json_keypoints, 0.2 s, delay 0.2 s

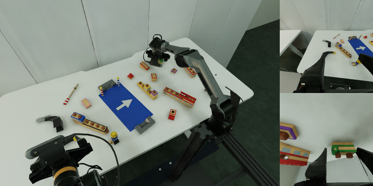R 581 -359 32, 31 -39 -87, 76 64 -1, 88. L 112 329 288, 86 9 -51, 8 -100 -4, 100. Camera -179 207 804, 55 -30 -78, -48 -88 0
{"right": {"points": [543.2, -312.7, 136.4, 539.2, -394.1, 33.1, 621.8, -324.6, 31.5]}, "left": {"points": [9.7, 317.8, 349.1, 117.2, 269.1, 285.4, 107.7, 388.4, 290.8]}}

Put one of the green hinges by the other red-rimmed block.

{"right": {"points": [546.4, -313.5, 131.9, 564.9, -377.3, 28.5, 605.5, -342.6, 28.1]}}
